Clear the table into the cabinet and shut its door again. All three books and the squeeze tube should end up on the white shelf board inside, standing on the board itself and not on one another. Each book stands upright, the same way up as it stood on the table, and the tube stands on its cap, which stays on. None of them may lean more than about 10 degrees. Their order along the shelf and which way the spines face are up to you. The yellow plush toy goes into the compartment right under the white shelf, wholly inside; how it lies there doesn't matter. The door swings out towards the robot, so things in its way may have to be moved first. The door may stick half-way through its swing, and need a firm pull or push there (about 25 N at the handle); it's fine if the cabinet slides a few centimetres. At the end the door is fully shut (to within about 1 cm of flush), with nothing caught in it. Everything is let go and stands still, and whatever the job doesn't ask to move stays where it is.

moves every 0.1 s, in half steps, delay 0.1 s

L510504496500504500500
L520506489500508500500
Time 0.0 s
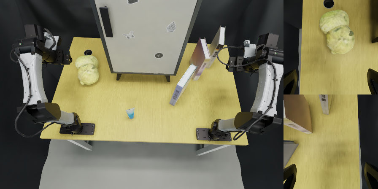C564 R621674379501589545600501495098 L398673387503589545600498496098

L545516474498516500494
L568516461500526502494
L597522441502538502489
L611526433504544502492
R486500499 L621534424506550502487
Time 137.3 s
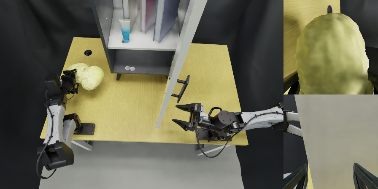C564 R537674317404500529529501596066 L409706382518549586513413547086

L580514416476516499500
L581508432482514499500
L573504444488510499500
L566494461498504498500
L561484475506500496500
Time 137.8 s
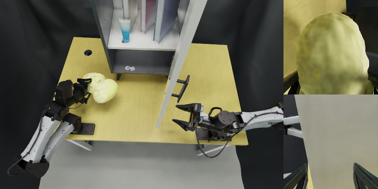C564 R537674317404500529529501596066 L432704365540552575526415546086

L570470489516494491500
L582458500523490487500
L605448509531480480500
L615440517537468474500
L617436526543454468500
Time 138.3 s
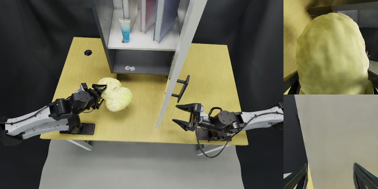C564 R537674317404500529529501596066 L455701356553546571531411534086

L618430530544446464500
L603426553538448462500
L589424570530454461500
L560434591520462465500
L541450606515468477500
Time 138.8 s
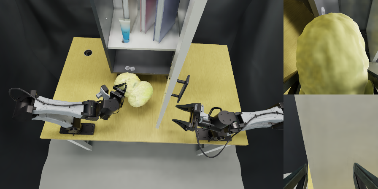C564 R537674317404500529529501596066 L480697362542527587518404521086

L531472611512474489500
L535488608508482496500
L545498604504488500500
L547502602502490502500
L549504602502490502500
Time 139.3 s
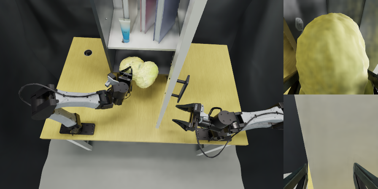C564 R537674317404500529529501596066 L487692384528519594507402518086

L547508602502490502500
L545512602500490504500
L543516602500488504500
L541516604500488504500
L539520604500488506500
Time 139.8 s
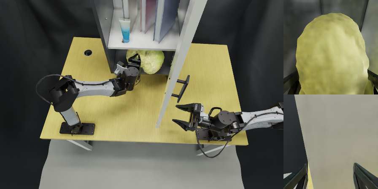C564 R537674317404500529529501596066 L496691404521518596503402518086

L537526604498488508500
L535530602496488510500
L526544581490490510500
L517558557487492513500
L505570530483496513500
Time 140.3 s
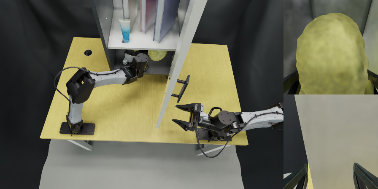C564 R537674317404500529529501596066 L504690423514516598500401517086

L501576516481498513500
L497566512482498511500
L495554512488496509500
L495544512492496506500
L495540512494496506500
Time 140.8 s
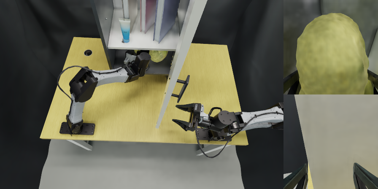C564 R537674317404500529529501596066 L505695424514523596503403523086

L495538512494496506500
L495538512494496506500
L494534510494496506500
L496522506
L498504502
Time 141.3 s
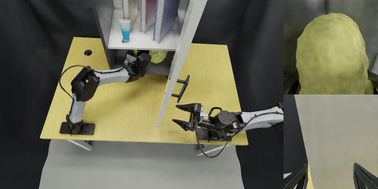C564 R537674317404500529529501596066 L504700426512526596505404526086

L500494500
L498492500
L498494500
L498496498
L498496500
L498496498
L498496500
L498496500
L498496500
L498496500502500500514
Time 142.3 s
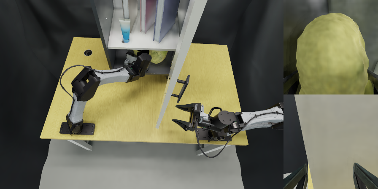C564 R537674317404500529529501596066 L504700426511527596506404526086

L500496500502500500513
L500498498500500500507
L500502498
hold
hold
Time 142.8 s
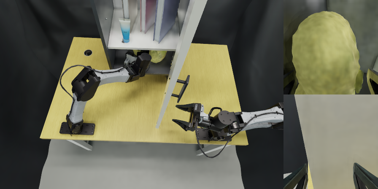C564 R537674317404500529529501596066 L504699426511525596504403525098

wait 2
L497502486
L497500472
L491498444
L486498417
L485496397
L485496395
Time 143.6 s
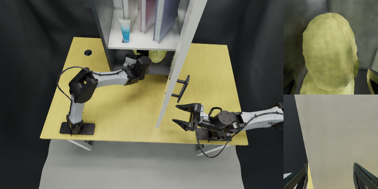C564 R537674317404500529529501596066 L504699418511526596505403526098

L470492407498508506500
L456492418497516514500
L441484437495520526500
L438474453496524534500
L438480461494528542500
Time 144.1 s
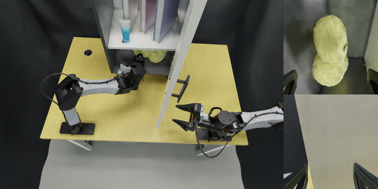C564 R537674317404500529529501596066 L497693402517526595510404525098

L434496463490530549500
L426514467490530553500
L424526468489532555500
L424534468488532553500
L426534467488532553500
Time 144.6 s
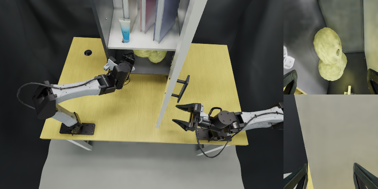C564 R537674317404500529529501596066 L482684396524531592533408523098

L422532466490532553500
L416530464490534553500
L402526461491536555500
L392524457491538559500
R496500502500500500489 L388526451493538560500
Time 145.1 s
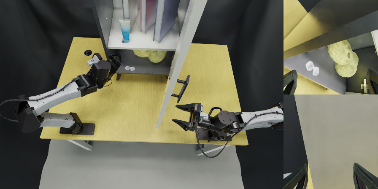C564 R537674317404500529529501596066 L463681391527538588557419518098

R492500502500500500489 L387530447493540560500
R484500505500500500472 L383536438493540562500
R478500507500500500478 L379538434493538562500
R474498507500500500467 L395540431493536558500
R476492505500500502478 L417540434490532553500
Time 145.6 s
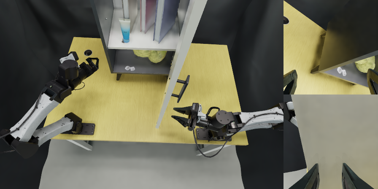C564 R535675318404502529529500596029 L433675383523542588579439508098

R480486503500498506477 L457542448488532541500
R484482503500498508487 L482536463487528531500
R490478504500500508500 L505522476493526516500
R494482502500500506500 L513510485496520508500
R496484500 L516504493498516504500
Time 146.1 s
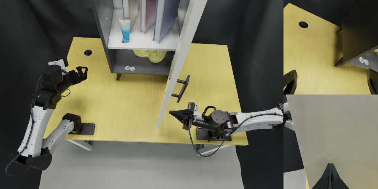C564 R532676319404502529529500596000 L420679375520550584590456504098

R498484502 L514502497498512502500
R498484502 L512500499500510500500
R498486502 L510500502500508500500
R498486502 L508502502500506500500
R498490502 L506502502
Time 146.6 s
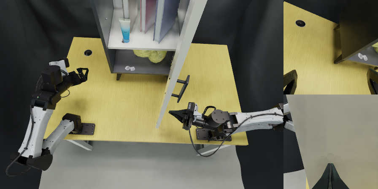C564 R532675319404501529529500596000 L422679374524550583591457500098

R500494500 L504502504
L502502504
hold
hold
hold
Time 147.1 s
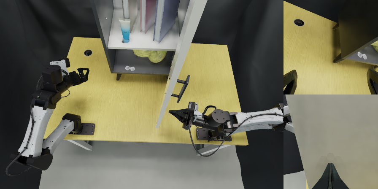C564 R532674319404500529529500596000 L422680374525551582591458499098

hold
R488500503
R476500507
R457500512500502500500
R445500517500504502500
R421494524500516504500
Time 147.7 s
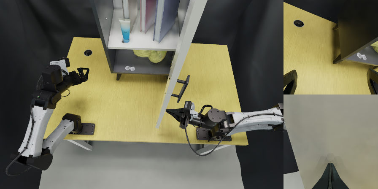C564 R527675321405502530530499595000 L422679375525550583590457498098

R406488535500528506500
R392484549500538508500
R395480563500546510500
R406478577501550512500
R410470584501552514500
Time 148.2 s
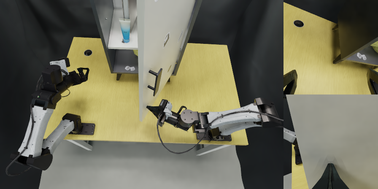C564 R505679327412507547547496588000 L422679375525550583590457498098

R409470598501552514500
R407470609501550514500
R416470618501548514500
R422470626501548514500
R432472631501548514500
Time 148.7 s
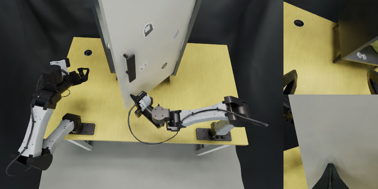C564 R485678343431505572572495569000 L422679375525550583590457498098

R444476635501550512500
R461490638500546506500
R470508636500540500500
R480526627498532492500
R482536617495526488500
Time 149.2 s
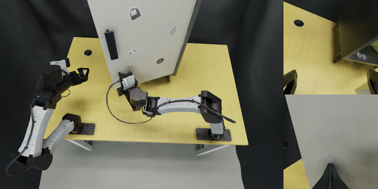C564 R472671370452497588588504548000 L422679375525550583590457499098

R486540593495520486500
R489538573495516486500
R495540558495512486500
R495538554495512486500
R498538548495510486500
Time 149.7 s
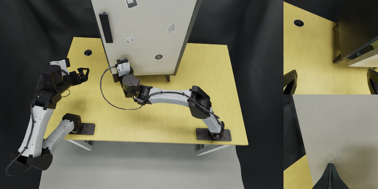C564 R469671387463497593593504537000 L422679375525550583590457499098

R500538544495508488500
R502542538495508486500
R498540536495506488500
R495538530495504488500
R497538526495504488500
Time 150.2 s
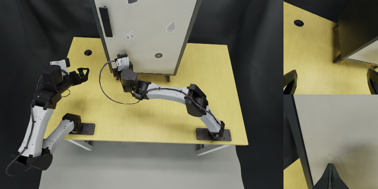C564 R470671394467497594594503533000 L422679375525550583590457499098

R497538518495502488500
R497538512495502488500
R496538494495502488500
R495538480495502488500
R496538454495500488514
R501538432495502488506
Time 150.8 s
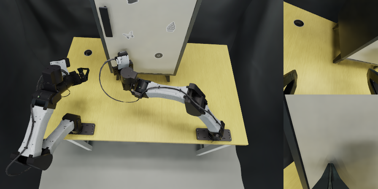C564 R470671396469498595595503531002 L422679375525550583590457499098

R523534403496500490525
R551506387498502496520
R577476390500504504537
R585456400503506512525
R571464427503508512521
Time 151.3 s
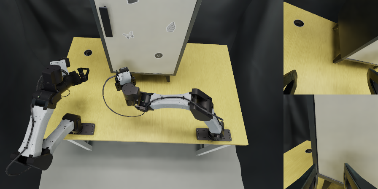C564 R474679377466503594594495534045 L422679375525550583590457498098

R554482447500508506509
R533500474500508502505
R523510489500506498500
R518508495
R514506493
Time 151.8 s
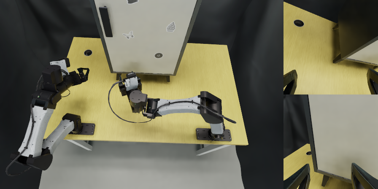C564 R481675369468500595595500532060 L422679375525550583590457498098

R514506493
R514508493
R510506494
R508498494
R504494496
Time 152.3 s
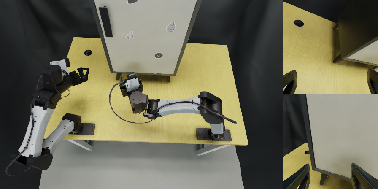C564 R482676369469501595595499531060 L422679375525550583590457498098

R502498498
hold
R498506500
R498506500
R498504500
R498504500
R498506500
R498504500
R498504500
R498504500
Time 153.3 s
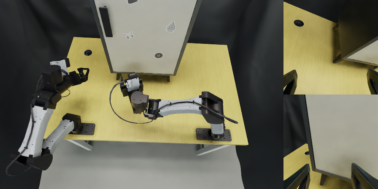C564 R483675368469500595595500531060 L422679375525550583590457498098

hold
hold
hold
hold
hold
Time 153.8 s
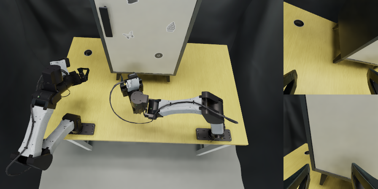C564 R483675368469501595595499531060 L422679375525550583590457498098

hold
hold
hold
hold
hold
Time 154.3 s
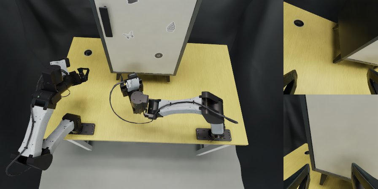C564 R483675368469501595595499531060 L422679375525550583590457498098

hold
hold
hold
hold
hold
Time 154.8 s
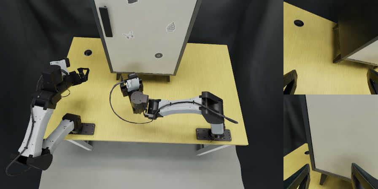C564 R483675368469501595595499531060 L422679375525550583590457498098

done
